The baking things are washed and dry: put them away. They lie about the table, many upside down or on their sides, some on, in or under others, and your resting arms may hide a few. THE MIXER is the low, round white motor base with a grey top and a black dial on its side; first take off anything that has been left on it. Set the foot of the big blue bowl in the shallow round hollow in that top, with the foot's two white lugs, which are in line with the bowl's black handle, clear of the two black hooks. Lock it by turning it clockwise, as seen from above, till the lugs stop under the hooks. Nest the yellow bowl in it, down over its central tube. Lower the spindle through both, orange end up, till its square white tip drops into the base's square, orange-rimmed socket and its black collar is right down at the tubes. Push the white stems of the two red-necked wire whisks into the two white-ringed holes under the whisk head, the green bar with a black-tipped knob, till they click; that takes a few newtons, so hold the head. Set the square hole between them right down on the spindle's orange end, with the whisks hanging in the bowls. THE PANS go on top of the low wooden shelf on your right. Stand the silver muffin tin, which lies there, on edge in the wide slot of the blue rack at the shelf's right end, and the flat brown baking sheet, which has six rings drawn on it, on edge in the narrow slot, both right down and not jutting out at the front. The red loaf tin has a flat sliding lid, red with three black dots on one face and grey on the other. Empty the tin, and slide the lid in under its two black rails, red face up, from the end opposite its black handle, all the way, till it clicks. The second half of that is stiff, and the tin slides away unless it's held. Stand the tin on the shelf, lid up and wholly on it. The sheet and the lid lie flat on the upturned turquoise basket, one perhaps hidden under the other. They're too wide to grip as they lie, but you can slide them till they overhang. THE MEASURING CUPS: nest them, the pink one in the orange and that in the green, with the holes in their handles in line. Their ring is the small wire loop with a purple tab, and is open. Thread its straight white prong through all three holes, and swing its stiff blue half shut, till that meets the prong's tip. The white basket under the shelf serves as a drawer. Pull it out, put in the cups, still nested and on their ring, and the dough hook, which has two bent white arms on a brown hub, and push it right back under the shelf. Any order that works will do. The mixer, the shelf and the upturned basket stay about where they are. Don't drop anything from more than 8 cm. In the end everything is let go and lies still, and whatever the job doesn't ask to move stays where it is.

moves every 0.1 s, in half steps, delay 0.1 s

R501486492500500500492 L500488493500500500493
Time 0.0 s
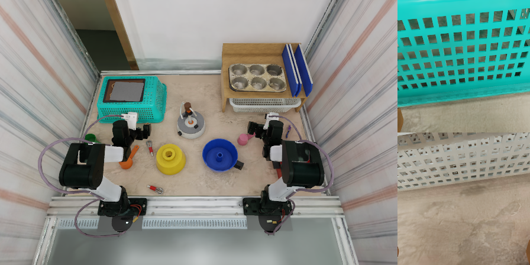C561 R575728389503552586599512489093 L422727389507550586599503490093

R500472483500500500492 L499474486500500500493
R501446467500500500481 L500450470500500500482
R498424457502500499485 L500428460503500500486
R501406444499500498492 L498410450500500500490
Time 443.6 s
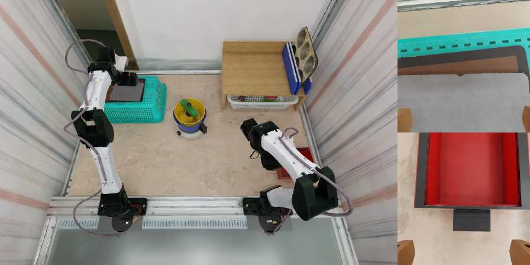C561 R578712337555583505505503400069 L409700433504584555600500492079

R511492475491502494500
R511492477492502496500
R510492480492502496500
R508492484493500498500
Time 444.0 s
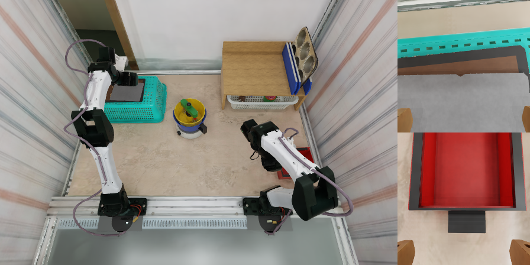C561 R578712336556583503504501400069 L409700433504584555600500492079

R506494488
R504496495
hold
hold
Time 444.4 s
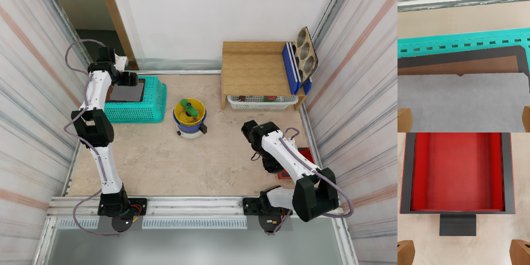C561 R579711334557582501504499400069 L409700433504584555600500492079

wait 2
R504524505 L499508516
R506548508500500500500 L498518531
R508566511 L497524544
R503566525507500502500 L498524541
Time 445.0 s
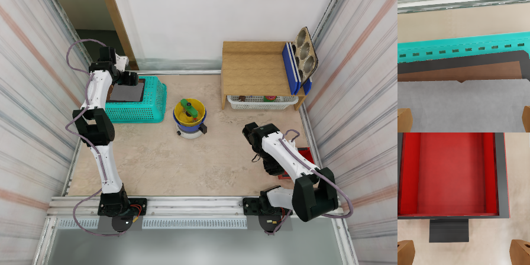C561 R581714331557582497502495400069 L408702436504584555600500492079

R499558533510498503500 L500516530
R498546534511498502500 L501508524
R498536531511498502500 L500504520
R498530528508498501500 L500506517
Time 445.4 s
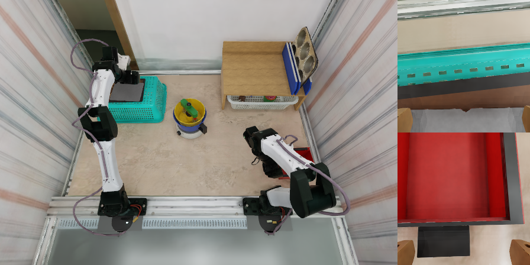C561 R582722332557582497501495400069 L408706442504583555600500492079

R501524524508498501500 L501510512
R501524522507496500500 L502512506
R503524520507496500500 L502510506
R503524520507496500500 L502508503
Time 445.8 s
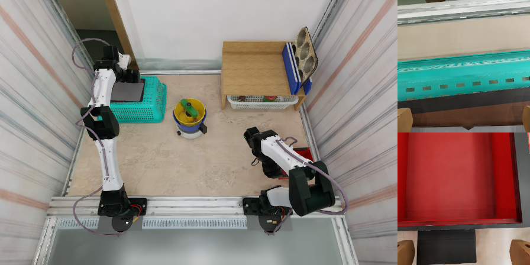C561 R582725332556583497501496400069 L408708445504583555600500492079

R503522520507496500500 L502504506
R501518522506496498500 L501502502
R500512520506498498500
R500508520506498498500 L503498498
